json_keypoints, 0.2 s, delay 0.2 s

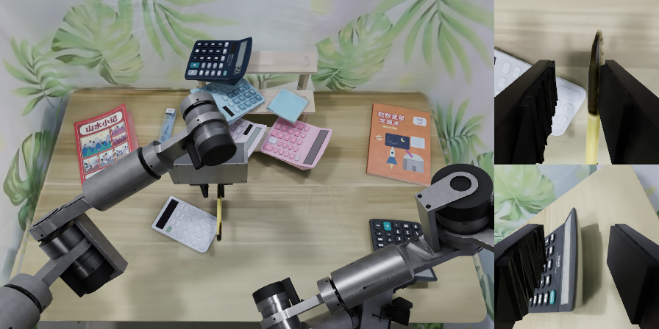R 204 -227 80, 29 -82 -49, -79 8 -60, 42. L 420 141 85, 1 0 -100, 1 -100 0, 26. Camera 118 81 779, 46 -2 -89, -2 -100 1
{"right": {"points": [169.3, -128.5, 138.9, 229.0, -229.5, 98.8, 179.9, -224.7, 61.4]}, "left": {"points": [418.6, 140.8, 205.5, 419.9, 118.4, 85.4, 419.6, 164.2, 85.5]}}

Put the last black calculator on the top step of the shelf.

{"right": {"points": [191.5, -148.2, 117.8, 250.7, -248.9, 76.6, 201.8, -243.9, 39.8]}, "left": {"points": [418.6, 140.8, 205.4, 419.9, 118.2, 85.3, 419.6, 164.4, 85.5]}}
